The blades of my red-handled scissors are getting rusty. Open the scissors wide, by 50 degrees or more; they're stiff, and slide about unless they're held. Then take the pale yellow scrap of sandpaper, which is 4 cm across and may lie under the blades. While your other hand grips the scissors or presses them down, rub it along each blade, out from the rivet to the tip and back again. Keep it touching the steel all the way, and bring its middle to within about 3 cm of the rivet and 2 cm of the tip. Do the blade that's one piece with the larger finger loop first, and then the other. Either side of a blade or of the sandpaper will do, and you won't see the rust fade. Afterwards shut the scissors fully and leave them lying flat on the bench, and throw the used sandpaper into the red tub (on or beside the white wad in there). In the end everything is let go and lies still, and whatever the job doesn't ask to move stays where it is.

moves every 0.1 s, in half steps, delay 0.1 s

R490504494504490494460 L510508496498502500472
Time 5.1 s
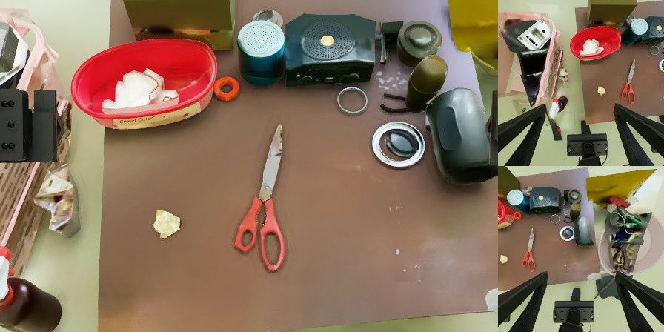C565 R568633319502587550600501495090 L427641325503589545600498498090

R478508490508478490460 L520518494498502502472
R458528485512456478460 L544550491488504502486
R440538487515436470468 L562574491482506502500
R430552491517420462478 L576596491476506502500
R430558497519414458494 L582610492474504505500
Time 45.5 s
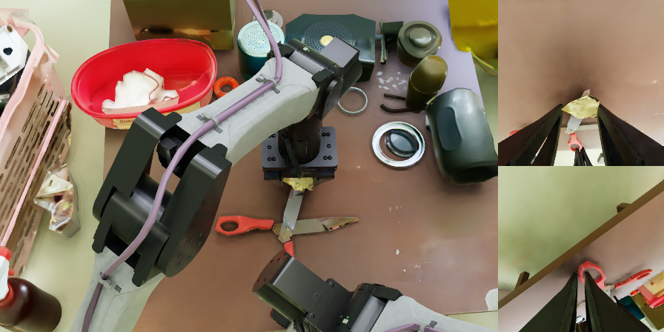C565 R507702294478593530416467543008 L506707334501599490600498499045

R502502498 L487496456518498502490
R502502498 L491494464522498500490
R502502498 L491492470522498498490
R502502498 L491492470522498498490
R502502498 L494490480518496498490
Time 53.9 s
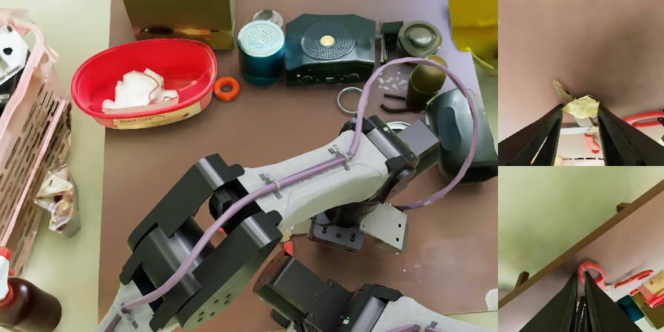C565 R507702294478593530416466543008 L514709324484599504475500403045

R502504496 L450482507
R502504496 L456482509
R502504496 L468482511
R502504496 L480486510502498498490
R502504496 L488490508
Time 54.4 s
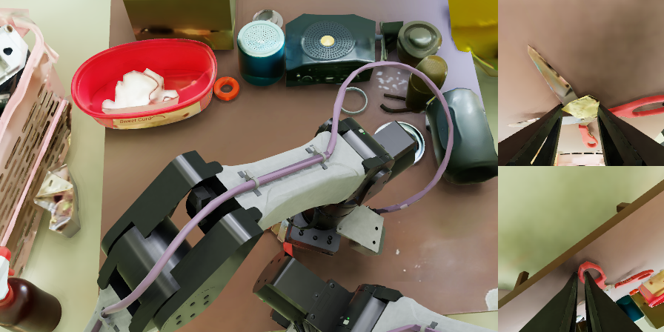C565 R507702294478593531416466543008 L507709324482598505475500403045

R502502496 L492494508500498500490
R502504496 L494498508
R502504496 L502488510
R502504496 L508480510
R502504496 L508462512502496498490
R502504496 L506448510
R502504496 L488450512500494496490
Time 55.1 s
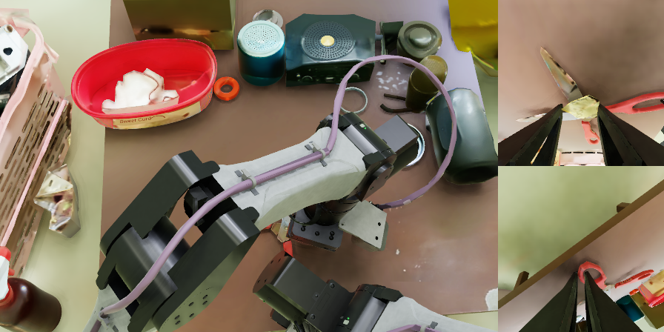C565 R507702294478593531416466543008 L508707325483598505474501403045

R502504496 L476450518500492494490
R502502496 L449456539498488486490
R502502496 L425456555496486478490
R502504496 L409462566493484472490
R502504496 L413468572493486466490
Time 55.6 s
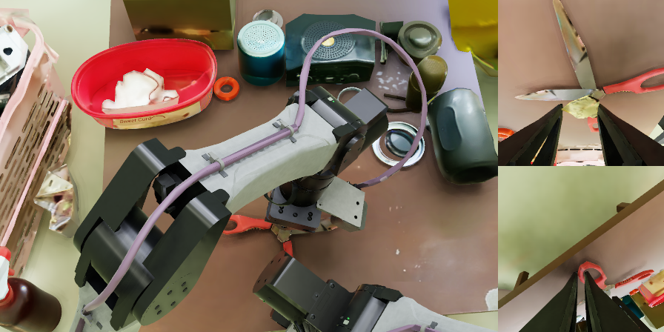C565 R507702294478593531416466543008 L495703332486599500483498401045

R502504496 L441486557493490470490
R502502496 L463500543493496472490
R502504496 L488512522498500480490
R502504496 L506524508498504484490
R502502496 L512528504500502488490
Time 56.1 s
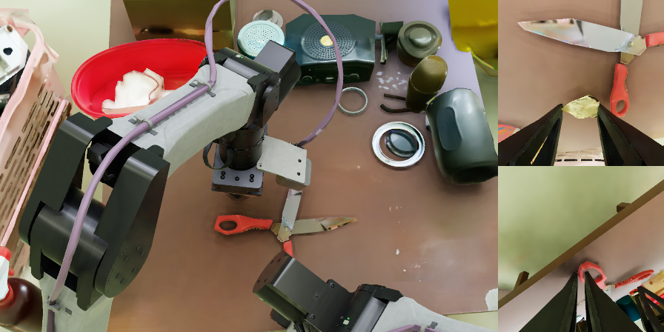C565 R507702294478593531416466543008 L484705340496600496490495401045

R502502496 L512528506500502490490
R502502496 L510522506500500492490
R502502496 L508514504498500494490
R502502496 L506508502498498494490
R502504496 L506504502498498494490
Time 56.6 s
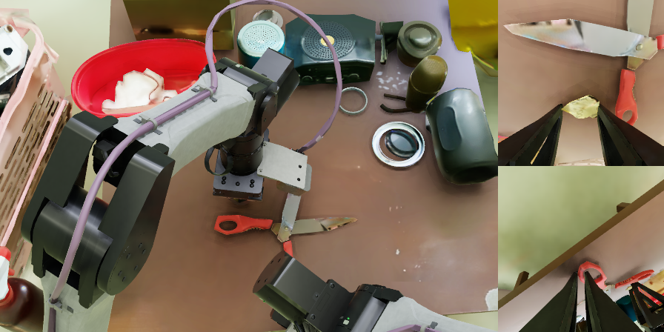C565 R507702294478593531416466543008 L485708340498600497488496401045

R502502496 L506504502498498494490
R502502496 L504504500498498494490
R502502496 L504504500
R502502496 L502504498
R502502496
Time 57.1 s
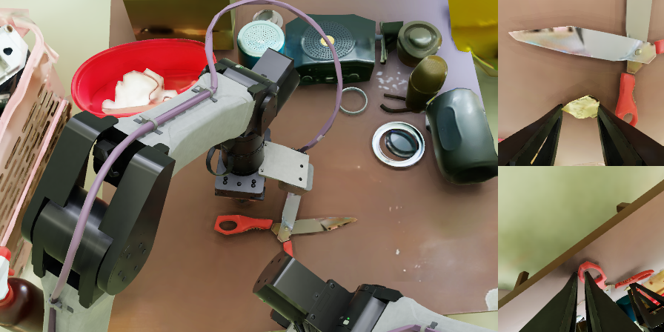C565 R507702294478593531416466543008 L486709340500600496488496401045

R502502496
R502502496
R502502496
R502502496
R502502496
R502502496
R502502496 L488490496502486500490
R502502496 L476482490504472498490
R502502496 L465482471504442498490
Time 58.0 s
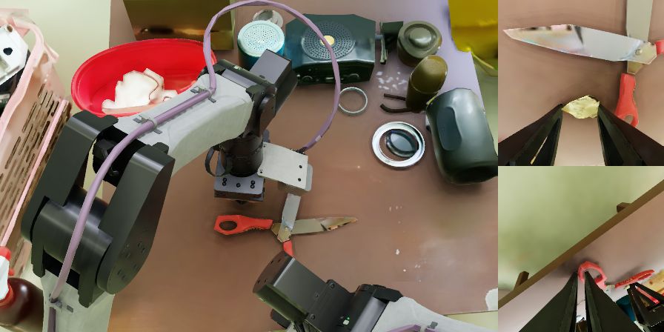C565 R507702294478593531416466543008 L484710339501600495491495401045

R502502496 L463478455506418498490
R502502496 L471480435506390496490
R502502496 L481480424506372496490
R502502496 L500482418506360494490
R502502496 L516482418506354494490
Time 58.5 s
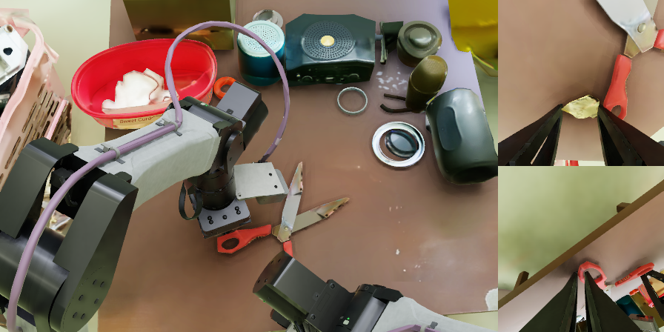C565 R507702294478593531416466543008 L474710321501600495550495414045

R502502496 L539484425508360494490
R502502496 L547484435508366494490
R502502496 L545488455506386496490
R502502496 L539494467504402498490
R502502496 L528494487504432496490
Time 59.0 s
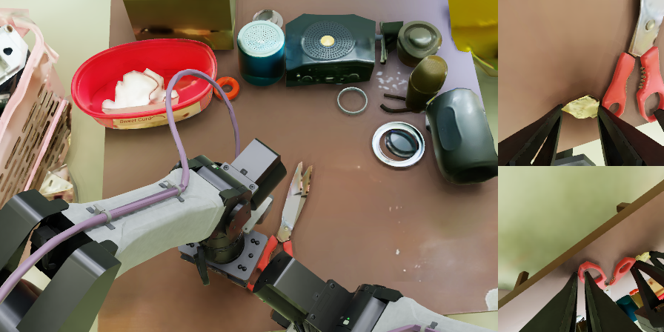C565 R507702294478593531416466543008 L480710304502600498594498467045

R502502496 L516492494504458496490
R502502496 L510492496504476496490
R502502496 L508492494502486496490
R502502496 L508492494502492498490
R502502496 L506492494
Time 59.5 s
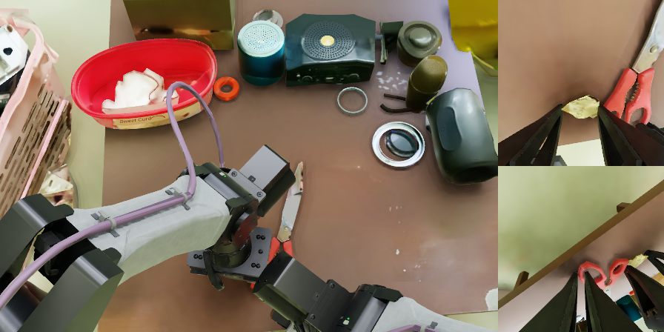C565 R507702294478593531416466543008 L482710303503600499599497484045

R502502496 L506492496
R502502496 L506492498
R502502496 L506492500
R502502496 L506492502
R502502496 L506494502
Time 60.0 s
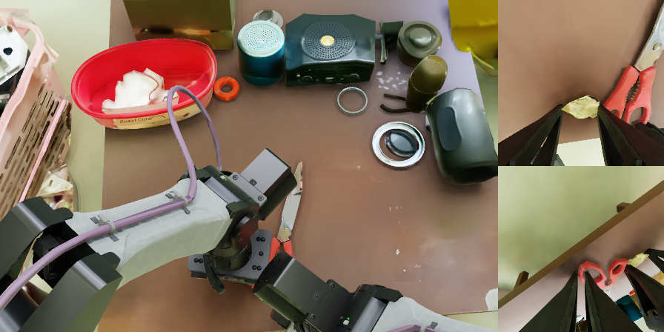C565 R507702294478593531416466542008 L482710302502600500599498486045

R502502496 L506496502
R502502496 L506496504
R502502496 L506496504
R502502496 L506498504
R502502496 L506498504
R502502496 L506498504
R502502496 L506498504
R502502496 L506498504
R502502496 L504498504
R502502496 L504498504
R502502496498500498514 L496490510504500496490
R502502496498500498511 L488484514506500494490
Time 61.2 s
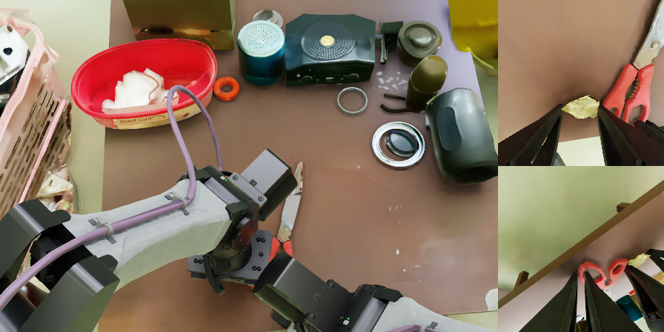C565 R507702294478593531416466543010 L482709302502600500599498485045

R500500498500498500509 L484468512504500496490
R506500496 L474460507
R508486492500500500500 L462462509498498510490
R508472490 L458462513498498514490
R510450488 L445470539498496516490
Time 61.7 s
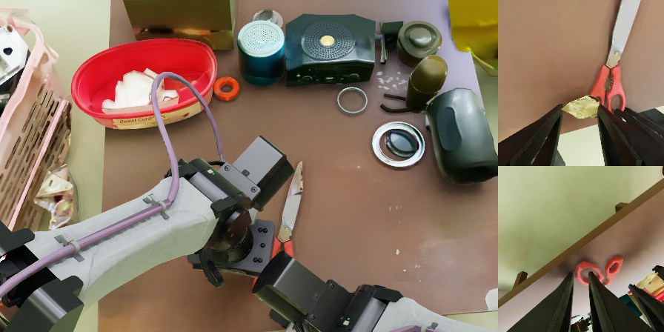C565 R508702293479593530415468542019 L485701305511599503598490483045

R502428496502500506500 L431480559500496518490
R510398502506500512500 L416480594504494518490
R518376504510500516500 L406482614504496518490
R534366497510500516500 L402484626506498520490
R552370491508500512500 L401484628506500520490
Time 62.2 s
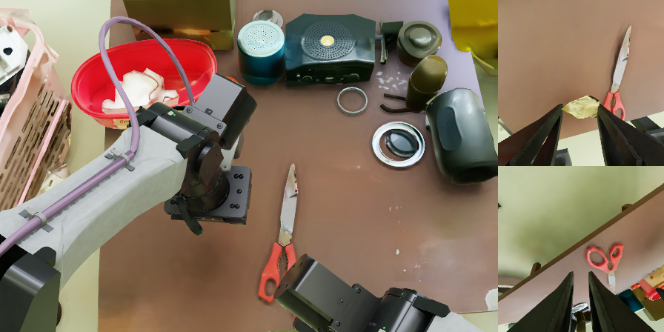C565 R516689288481594529415469543019 L476692326512599511599489488045

R544398489504498508500 L400484626506502520490
R532422491500496504500 L400484624504502520490
R510448496500494504500 L398486624504500520490
R492458506504494508500 L400488622502500520490
R478460514510496514500 L402492618500498518490
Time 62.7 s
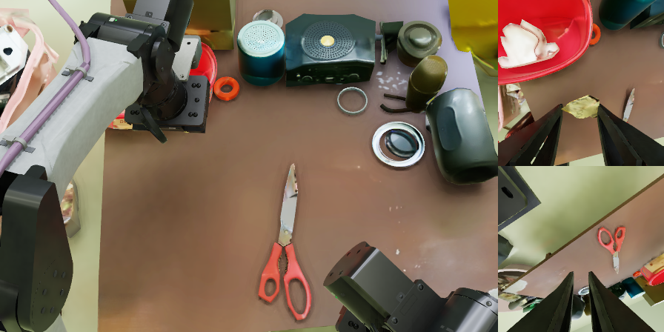C565 R526680285485595526414474544019 L464684353511597522599492489045

R472458523512498518500 L404496614500498518490
R469456527514498520500 L414508588496498516490
R467456527516498520500 L421518566492498516490
R468462525514498518500 L437546533488498514490
R478476516510500514500 L448570515486496514490
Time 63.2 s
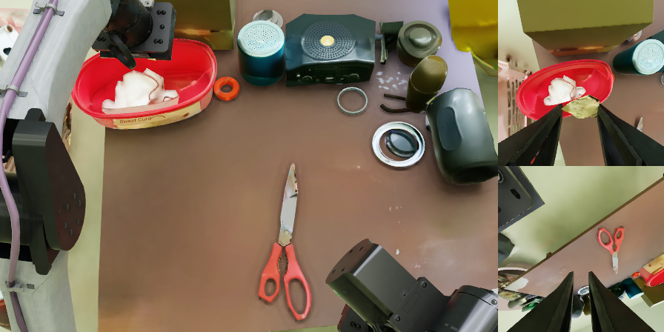C565 R525678285483595526414473543019 L453677377509595531599495489045

R486486512506500508500 L456586497486496514490
R492492506504500506500 L460592495486496512490
R496496504 L462580495488494512490
L462560501492494512490
L462546503492494512490
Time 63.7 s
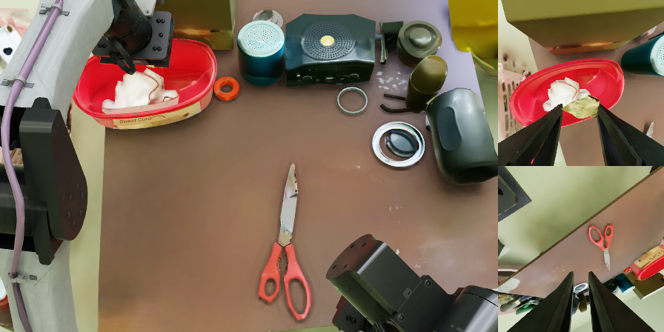C565 R523675287478593529415467542019 L452684378508595529599495488045

L462544499492494512490
L462544497490494512490
L462544497490494512490
L466542495490494510490
L474530495492496508490
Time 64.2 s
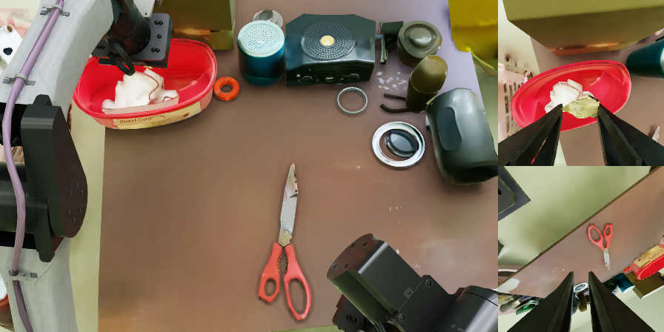C565 R523675287478593530415467542019 L449688378505596527599498490045

L488514494496498504490
hold
L502496498
L502496500
L502494500
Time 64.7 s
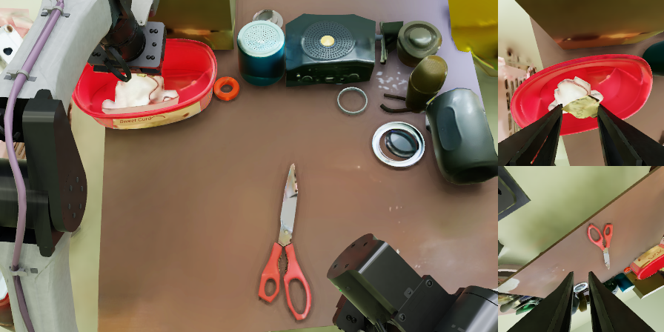C565 R523675287478593530415467542019 L447690377502597525600500491045

L502494500
L502494500
L502496500
L502496500
L502496500
L502496500
L502496500500500500523
L500496500500500500523
L500496500500500500515
L500496500
L500496500
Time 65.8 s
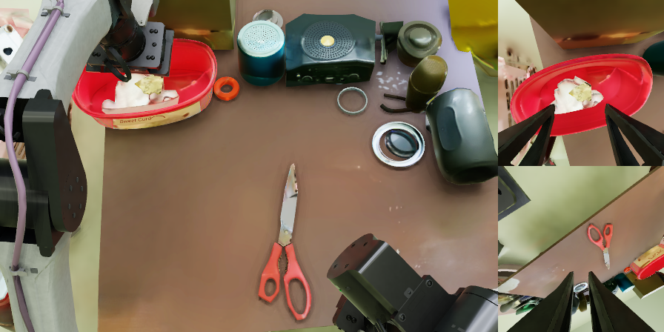C565 R523675287478593530415467542019 L447690377502597525600500491066

L500496502
L502496502
L500494502
L500474504
L500456504504500500500
L500426494
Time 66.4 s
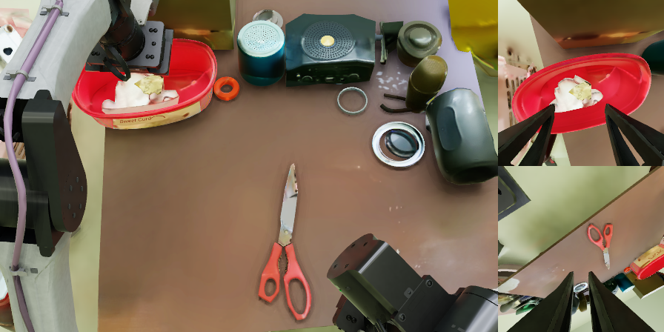C565 R523675287478593530415467542019 L447687378502596526600500491066

L500412478504500500500
L495406446
L492404420
L490412402
L490432394
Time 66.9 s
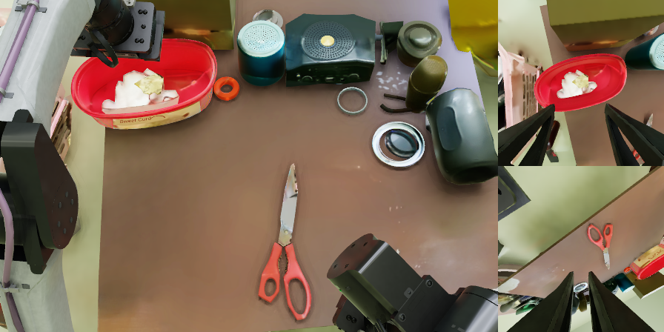C565 R523675287478593530415467542019 L446671370503596529600500491066

L492468416494500500500
L495498440490500500500
L497512468492500500500
L500516478492500500500
L500506486
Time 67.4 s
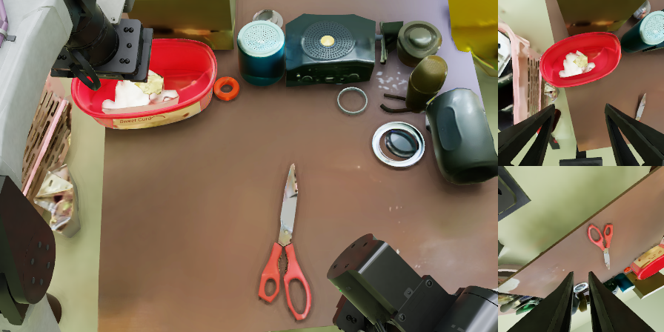C565 R523675287478593529415467542019 L445666359502596527600500491066

L500500490
L500500492
L500500492
L500500492
L498500494
L500496496
hold
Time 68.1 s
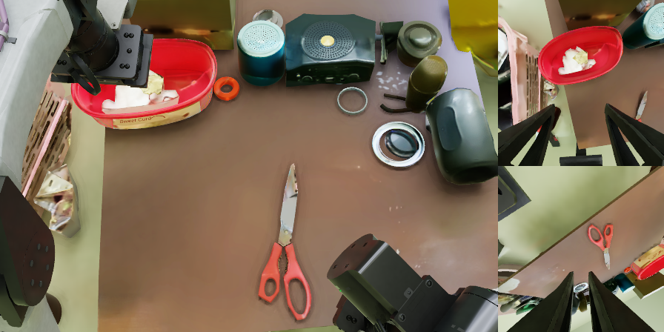C565 R523675287478593529415467542019 L445667358502597525600500491066

hold
hold
hold
hold
hold
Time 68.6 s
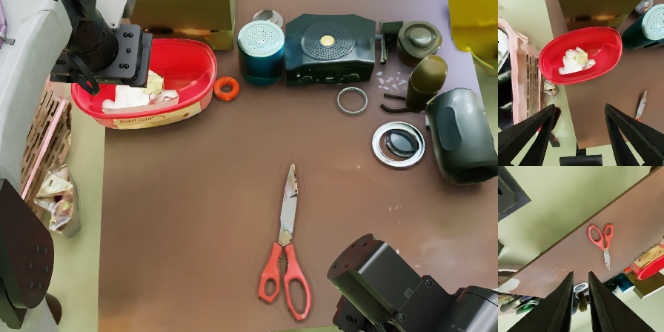C565 R523675287478593529415467542019 L445667358502597526600500491066

hold
hold
hold
hold
hold
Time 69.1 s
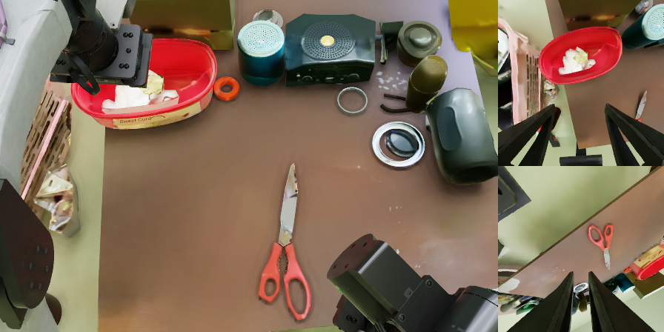C565 R523675287478593529415467542019 L445667358502597526600500491066

hold
hold
hold
hold
hold
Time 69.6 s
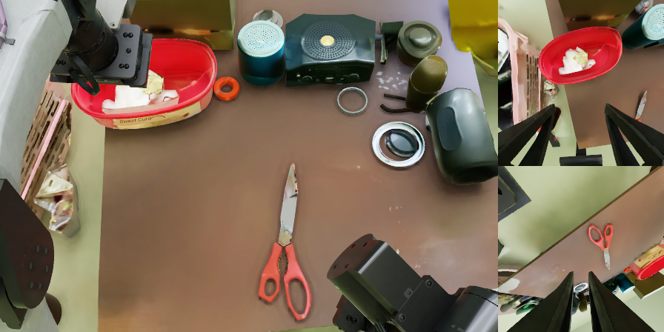C565 R523675287478593529415467542019 L445667358502597526600500491066

done
